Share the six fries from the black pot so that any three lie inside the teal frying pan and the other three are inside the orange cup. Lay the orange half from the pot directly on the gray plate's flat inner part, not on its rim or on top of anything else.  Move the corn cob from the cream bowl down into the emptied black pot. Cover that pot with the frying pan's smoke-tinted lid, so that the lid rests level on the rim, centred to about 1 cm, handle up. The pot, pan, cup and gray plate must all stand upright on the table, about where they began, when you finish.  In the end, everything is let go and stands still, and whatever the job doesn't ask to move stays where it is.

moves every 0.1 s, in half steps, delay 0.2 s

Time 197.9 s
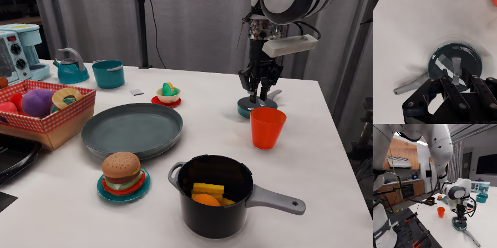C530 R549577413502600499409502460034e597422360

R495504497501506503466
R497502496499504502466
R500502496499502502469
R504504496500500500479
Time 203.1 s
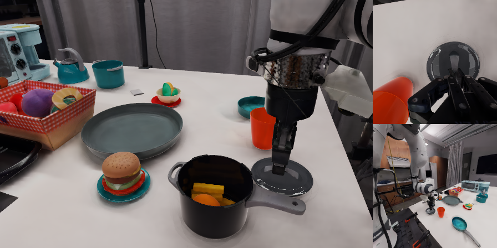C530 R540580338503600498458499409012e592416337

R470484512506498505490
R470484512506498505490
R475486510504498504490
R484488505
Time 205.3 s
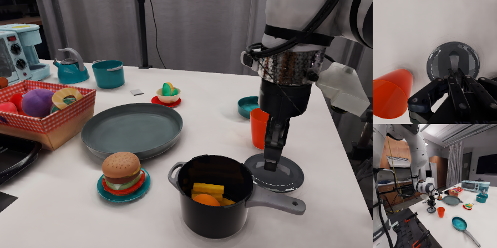C530 R536578340501600500459500409012e592416336

R492530498
R496540498
R496536500
R491530500
R484522501
R482516500
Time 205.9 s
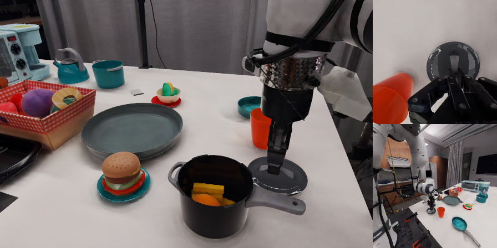C530 R538580340503600500460501409012e590417336

R480514499499500506518
R480514499499500506518
R480514499499500506518
R485514499500500504509
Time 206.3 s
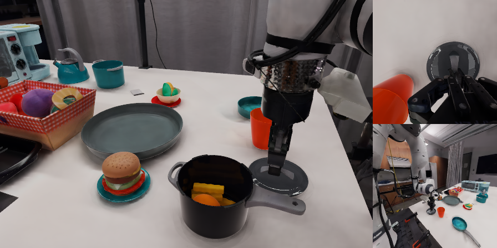C530 R538581340503600500459501409017e590417336

R489512499
R494508499
R497504501
hold
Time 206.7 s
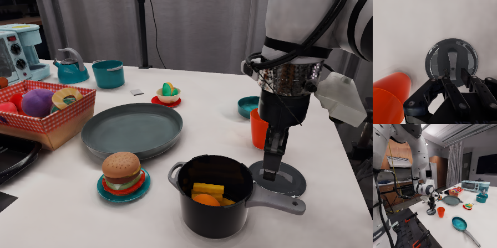C530 R536582340500600500460500409030e588418336

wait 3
R501482498
R501464498
R501424494501500503500
R503384486502500505500
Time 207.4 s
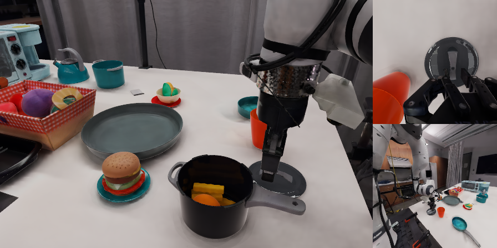C530 R536582340500600500459500409030e588418336

R508366448512502521500
R515360411521500539500
R525386383525500548500
R524410362523502556500e588456430
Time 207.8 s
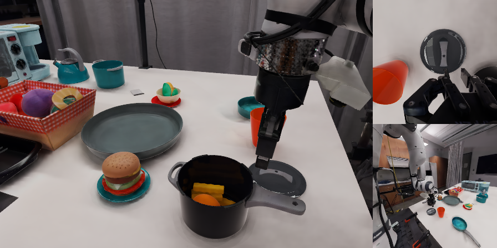C530 R531571337493600503460500408030e595413333

R514442355516502553500e555474438
R504464352513502549500e529488441
R502476369510502543517e518494446
R497484385508502538518e511496452
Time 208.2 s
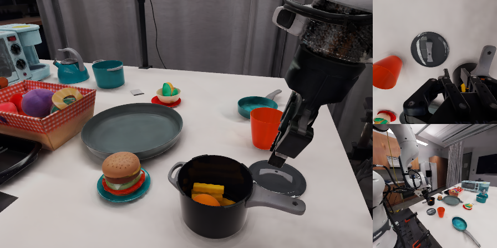C530 R532562325480597512461503408030e604408324

R491486415508502533515e508498462
R485488445507502526505e507498472
R481488471506502519500
R482490491504504511500
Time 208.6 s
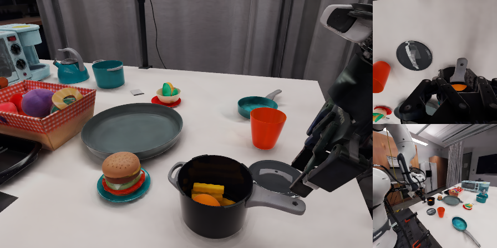C530 R535561312469594514461501408048e605407320

R486492502504502506500
R491494504
R493494505
R494494504
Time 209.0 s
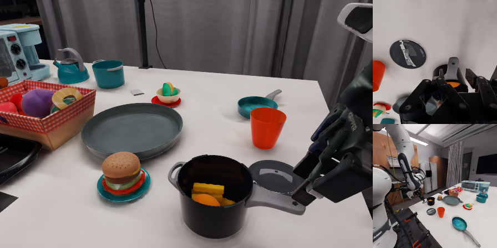C530 R533561309464592515460499408048e606407318

R495494502
R496496498
R499496497
R501496498
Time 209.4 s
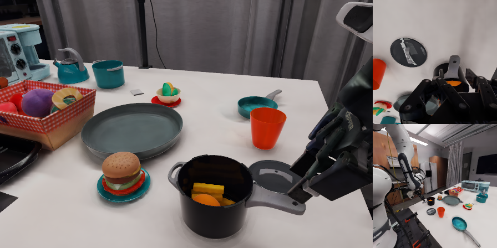C530 R533560310464592516460500409048e606407318

hold
hold
hold
hold
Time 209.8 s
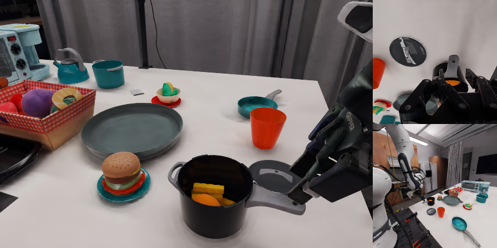C530 R532560309463591516460500408048e606407318

hold
R504500502
R504500502
R493518501
R482534500
R476556499
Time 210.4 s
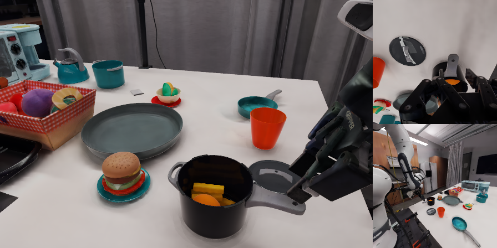C530 R532560309463591516460500408048e606407318

R469576500
R477580502
R487580503
R491560500
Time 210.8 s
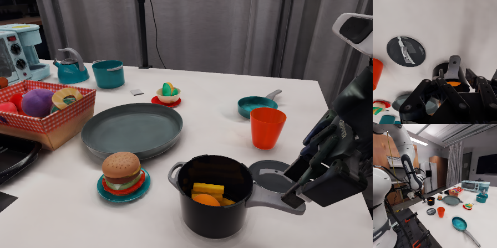C530 R531564310461591517460500408048e601409317

R492542498
R491526496
R493518496
R495514497
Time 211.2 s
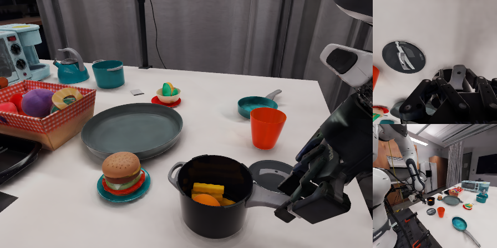C530 R530571311462591517460500409048e594413315

R495514497
R496514498499502497460
R497512496499502497460
R500508496499502497460
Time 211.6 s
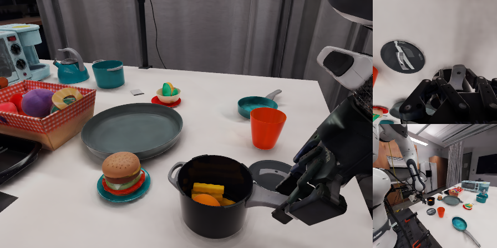C530 R529571311462591517459500409047e593414315

R502504496499500497465
R503500495498500499475
R504500496499500497476
R504500496499500497476
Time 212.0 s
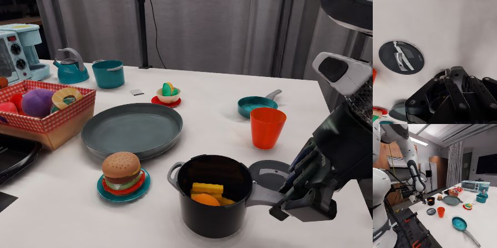C530 R529573311462591517459501409024e592415314

R504500496
R504500497
hold
hold
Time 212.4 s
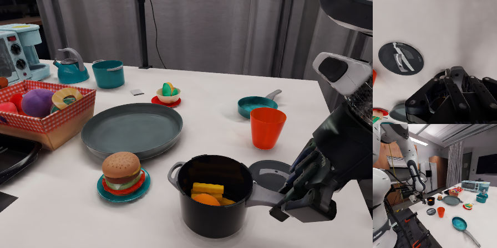C530 R529573310463591517458500409024e592415314

R504484502
R505466503
R504430504
R504394504
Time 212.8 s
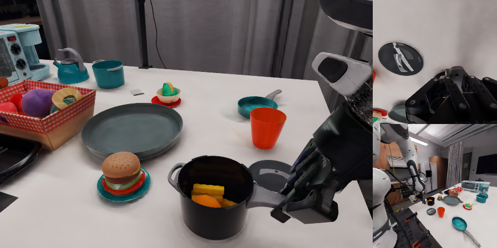C530 R529573310464592517459500409024e593415314

R500368522506494501490
R500356540512490499490
R495364582528476489490
R489378622546464480490
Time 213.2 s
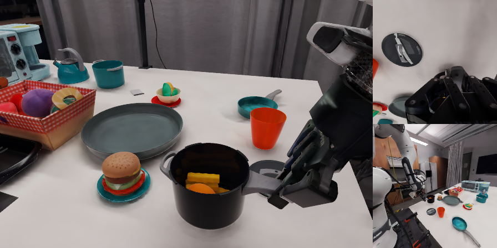C530 R526563309466592516460501408024e600410316

R483388655560454469490
R476392674568448462490
R464402685574444459490
R448410689575444457490
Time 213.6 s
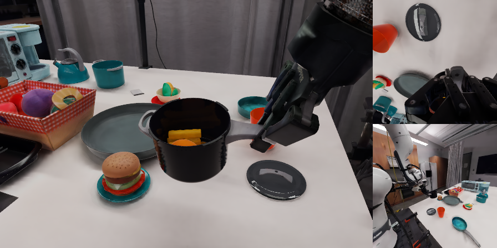C530 R521547322468591527476519405024e613404321

R433432683575444457490
R422454678577444458490
R414478669576446460490
R408492662575448461490
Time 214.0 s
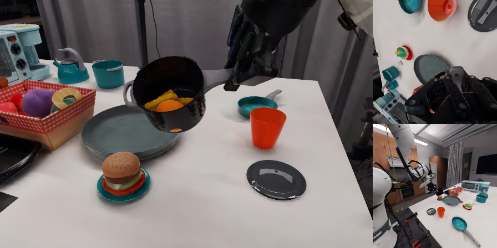C530 R513535347474584548511552415024e615404324

R410506645569454465490
R410510632564458469490e394552497
R413518617561462472490e396558502
R412522610557462475490
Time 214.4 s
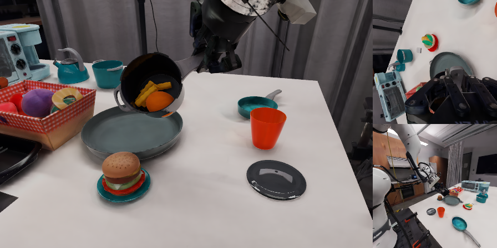C530 R502535368472570566543570443024e602409322

R410526600554464478490
R407528597554464478490
R413526584552468481490
R420524576550470485490
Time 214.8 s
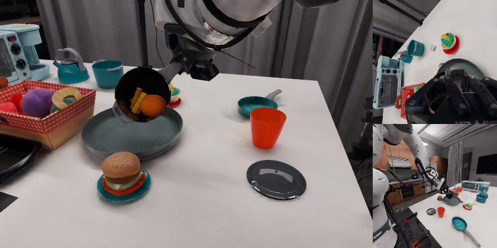C530 R491541382467556575562573473024e588417321

R437518549551480492490
R454512526552486499490
R469504500553492506490
R477500479552494512490
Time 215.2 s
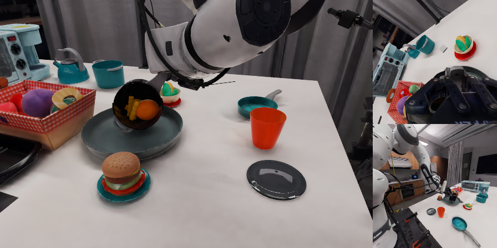C530 R483547391461543581572569498024e577427320

R480494477546496516490
R481496479539496515490
R486498488533496514490
R488500496529498514490
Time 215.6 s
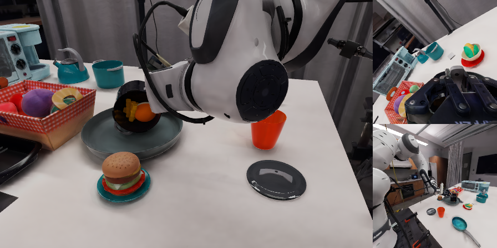C530 R482549388459523588572567517024e571435313

R491502500524498514490
R491502500524500514490
R491500504525500512490
R491500509525500512490
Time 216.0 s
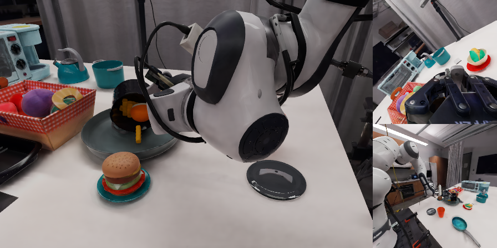C530 R481549387457509590570566527024e568442308

R491500518525500512490
R492498525525500512490
R493498528522500513490
R494496526521500512490
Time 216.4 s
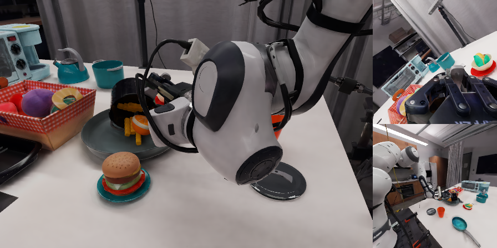C530 R480550387456498590569563535024e565448305

R493494519514500512490
R495494511510498512490
R495492506506498510490
R498492504504498511490
